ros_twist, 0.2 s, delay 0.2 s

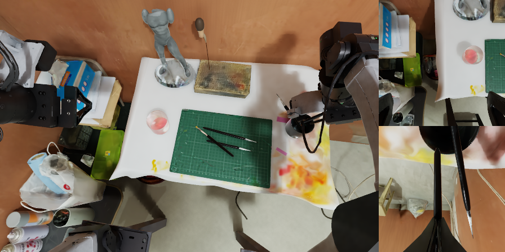R 394 -320 149, 5 -50 -86, 100 10 0, 4. L 279 280 301, 48 0 -88, 0 -100 0, 98. Camera 133 -20 638, 35 12 -93, 15 -99 -8

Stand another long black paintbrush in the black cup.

right_twist: {linear: {x: -0.004, y: 0.027, z: -0.066}, angular: {x: 0.01, y: 0.00, z: -0.02}}
right_gripper: {position: 0.000}
left_twist: {linear: {x: 0.000, y: 0.000, z: 0.000}, angular: {x: 0.00, y: 0.00, z: 0.00}}
left_gripper: {position: 0.098}
